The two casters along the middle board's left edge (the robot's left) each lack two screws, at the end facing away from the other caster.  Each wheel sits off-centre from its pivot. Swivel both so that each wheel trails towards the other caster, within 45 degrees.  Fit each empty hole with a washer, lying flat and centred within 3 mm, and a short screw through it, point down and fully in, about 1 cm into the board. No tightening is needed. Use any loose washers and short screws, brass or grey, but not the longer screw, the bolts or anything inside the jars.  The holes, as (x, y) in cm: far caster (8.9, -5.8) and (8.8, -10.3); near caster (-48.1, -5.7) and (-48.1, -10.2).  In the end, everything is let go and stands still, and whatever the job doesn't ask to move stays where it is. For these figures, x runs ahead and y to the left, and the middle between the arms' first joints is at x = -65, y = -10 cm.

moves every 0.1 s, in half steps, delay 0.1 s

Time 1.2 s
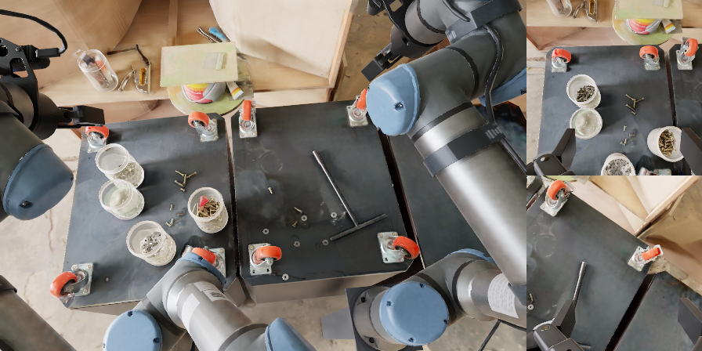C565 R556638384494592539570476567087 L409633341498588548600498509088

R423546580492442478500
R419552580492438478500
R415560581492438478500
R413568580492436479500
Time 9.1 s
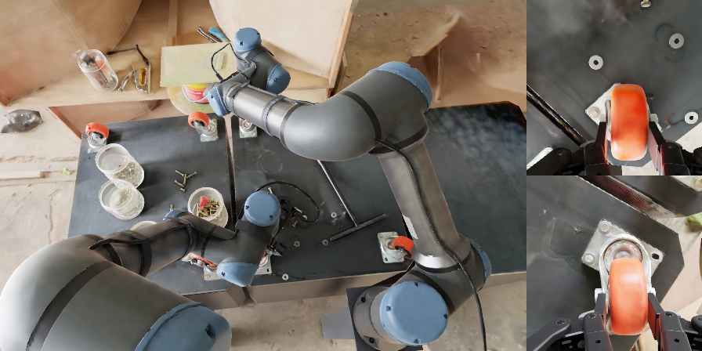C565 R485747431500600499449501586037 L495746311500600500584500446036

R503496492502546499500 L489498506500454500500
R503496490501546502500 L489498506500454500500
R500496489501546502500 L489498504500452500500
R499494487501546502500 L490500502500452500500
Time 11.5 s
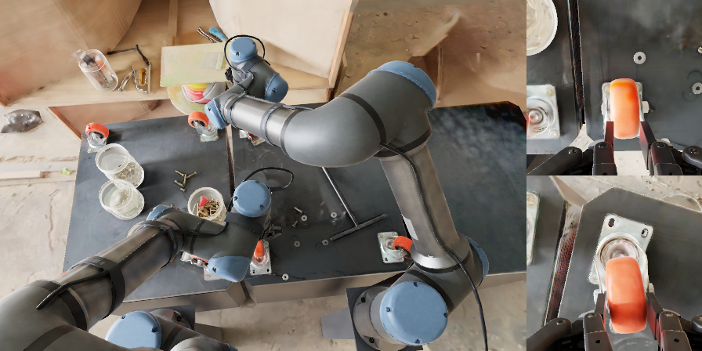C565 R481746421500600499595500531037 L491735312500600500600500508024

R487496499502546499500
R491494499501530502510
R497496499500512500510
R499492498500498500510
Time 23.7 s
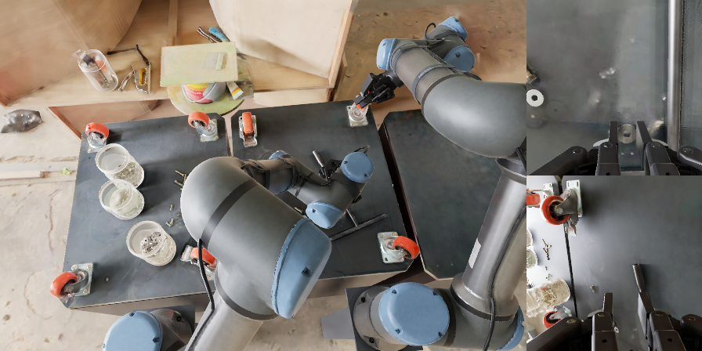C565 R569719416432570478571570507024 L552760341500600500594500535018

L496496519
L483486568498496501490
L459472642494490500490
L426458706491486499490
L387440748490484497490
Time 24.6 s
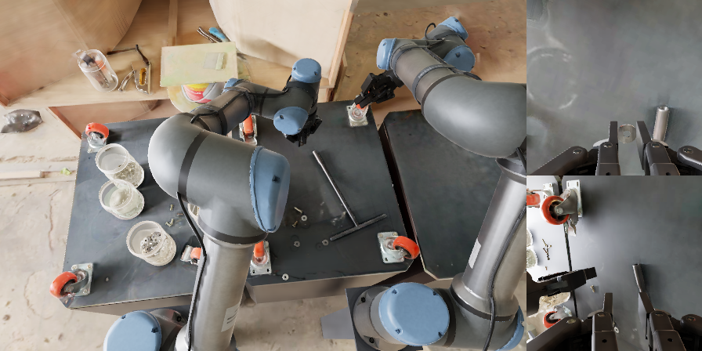C565 R569719416432570478571570507024 L525745397503600492588501547018

L346442646494488496490
L350448612494488496490
L343444600495488493490
L311432612495486493490
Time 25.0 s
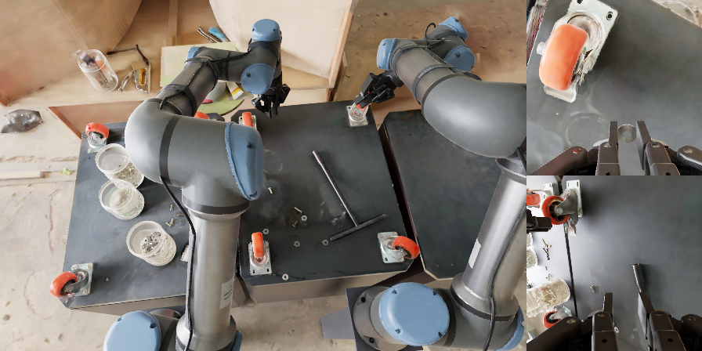C565 R569719416432570478571570507024 L497733422506599489584501554018

L380460561496492495490
L447486524
L488500507
hold
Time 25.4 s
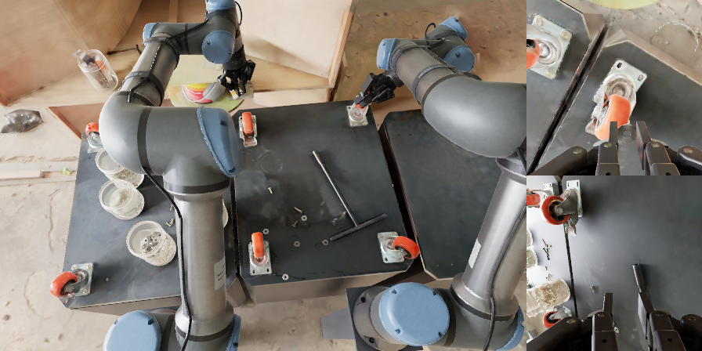C565 R569719416432570478571570507024 L477726433510599487581500559018

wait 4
L493560511
L478672527
L472718528
L482644513
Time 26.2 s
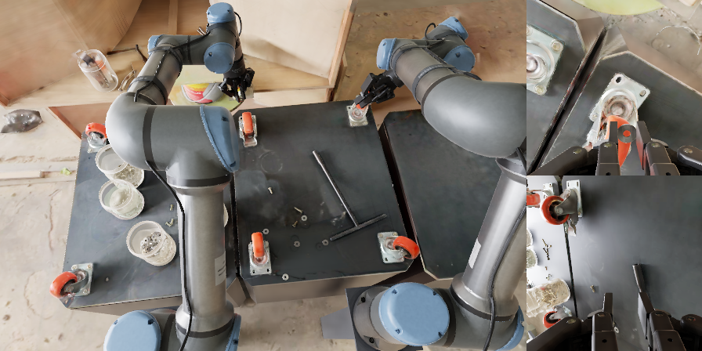C565 R569719416432570478571570507024 L474750437510599487581500559018

L494542500
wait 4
L500508500
L500522500
L500532500
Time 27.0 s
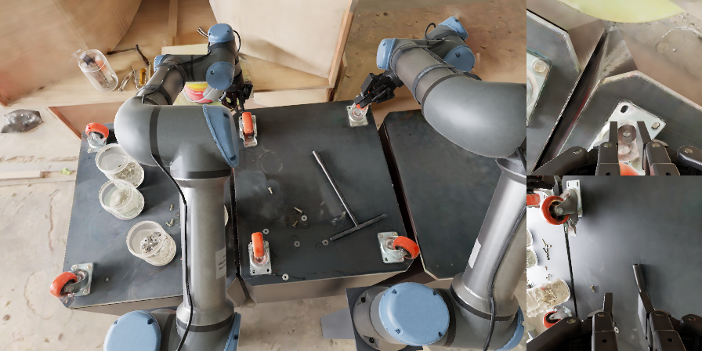C565 R569719416432570478571570507024 L473756437510599487581500559018

L501536497
L501524497
L501524497
L501526497
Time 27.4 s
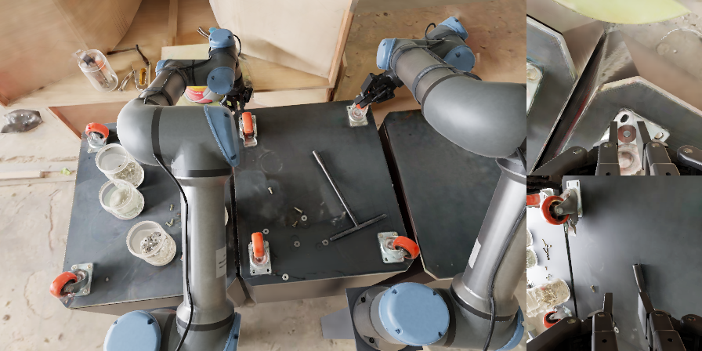C565 R569719416432570478571570507024 L473760437510599487581500559018

L501526497
L501520497
L501518497
L502516499
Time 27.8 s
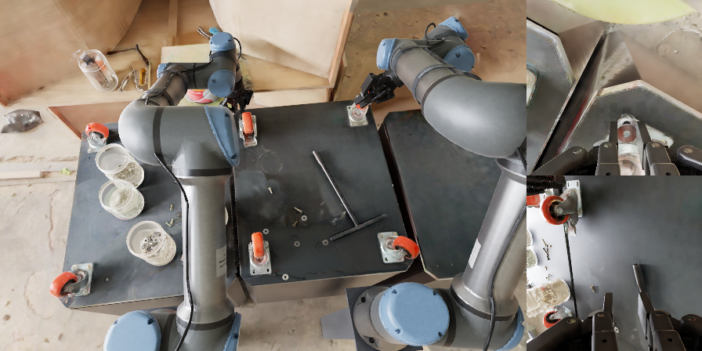C565 R569719416432570478571570507024 L473764437510599487581500559018

L502512499
L502508499
L501506497
L502506499500502500514
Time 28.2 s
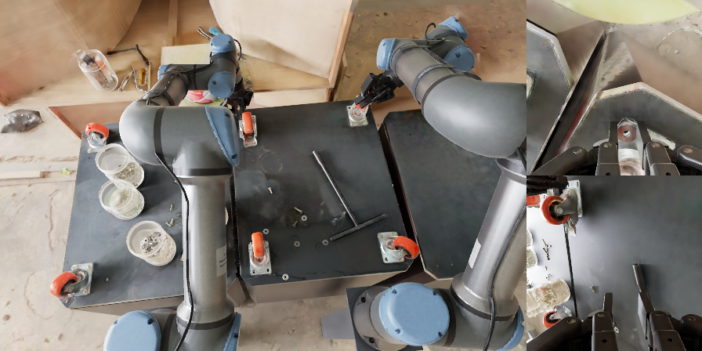C565 R569719416432570478571570507024 L473765437510599487581500559018

L501504497500500500507
L502502499500500500507
hold
hold
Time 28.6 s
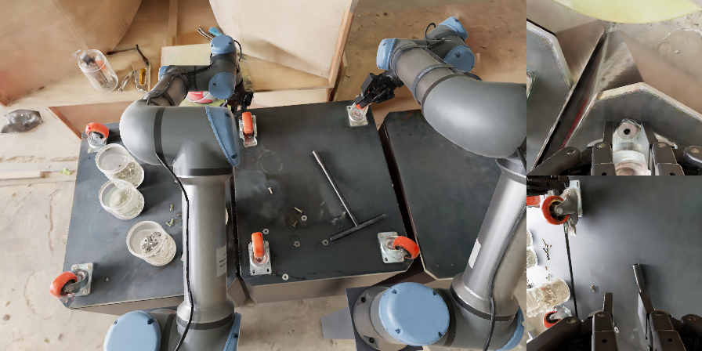C565 R569719416432570478571570507024 L473766437510599487581500559025

hold
L500496500
L500490500
L499482503
L498476505
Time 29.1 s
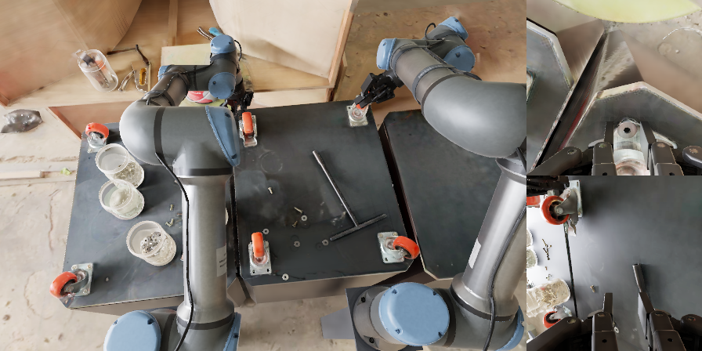C565 R569719416432570478571570507024 L473765437510599487581500558025

L498474505
L498474505
L496472506
L496472506
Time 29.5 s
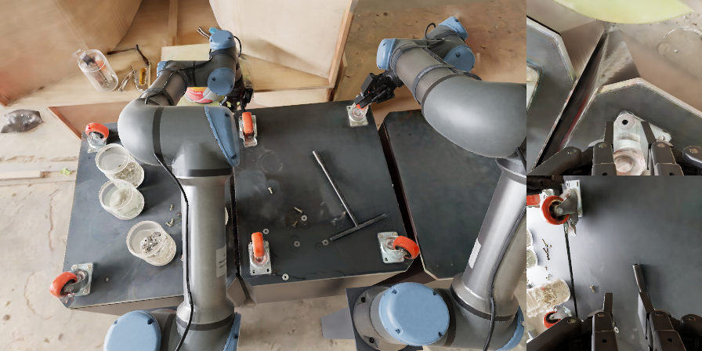C565 R569719416432570478571570507024 L473761437510599487581500559025

L497482503
L499490503
L498496501
L498496501
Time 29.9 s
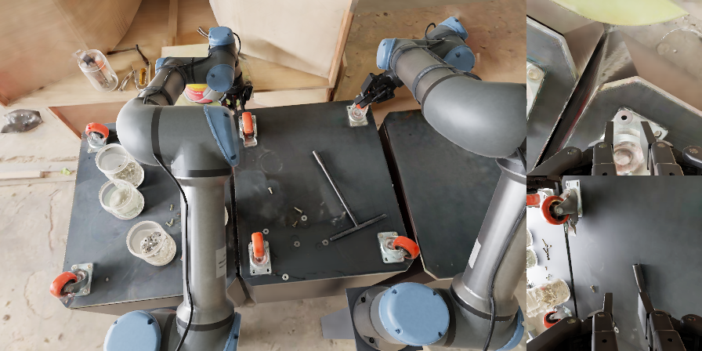C565 R569719416432570478571570507024 L473759438510599487581500559025

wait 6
L500460504
L498372507
L500292504
L499306498
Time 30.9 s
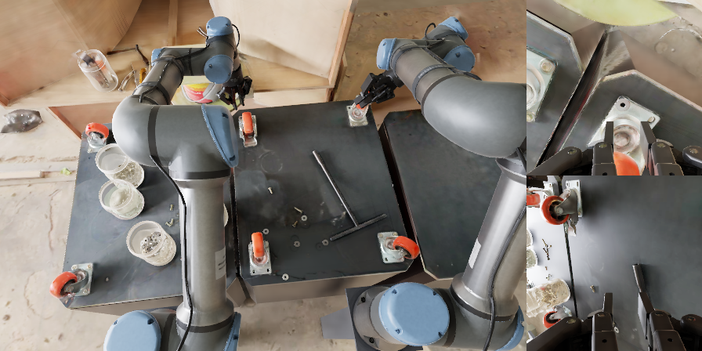C565 R569719416432570478571570507024 L472739438510599487581500559025

L500396496
L499474498
hold
hold
